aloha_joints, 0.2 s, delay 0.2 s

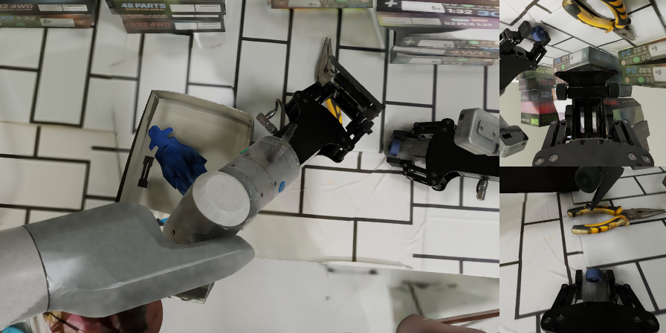R joints 21 47 -34 -68 27 -4 58, 458 -208 14, 31 81 -49, 93 -36 0, 29. L joints -90 17 118 -93 78 -6 -22, 491 -119 136, 51 -64 -58, 78 62 1, 38. Camera 271 10 1021, 18 -2 -98, -9 -100 0
[-1.571, 0.302, 2.054, -1.628, 1.367, -0.108, -0.380, 0.55, 0.358, 0.812, -0.602, -1.190, 0.464, -0.076, 1.013, 0.42]

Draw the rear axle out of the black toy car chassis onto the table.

[-1.576, 0.310, 2.051, -1.640, 1.358, -0.122, -0.392, 0.00, 0.355, 0.822, -0.598, -1.203, 0.470, -0.068, 1.016, 0.44]
